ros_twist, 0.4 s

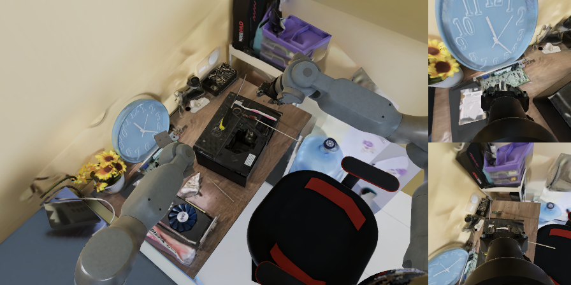R 665 -321 208, 51 -12 -85, -72 -60 -35, 42. L 705 65 19, 49 2 -87, 4 -100 0, 27. Camera 152 172 994, 47 -27 -84, -50 -87 0

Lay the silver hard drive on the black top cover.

right_twist: {linear: {x: 0.000, y: 0.000, z: 0.000}, angular: {x: 0.00, y: 0.00, z: 0.00}}
right_gripper: {position: 0.042}
left_twist: {linear: {x: -0.001, y: 0.001, z: 0.023}, angular: {x: 0.00, y: 0.00, z: 0.00}}
left_gripper: {position: 0.038}
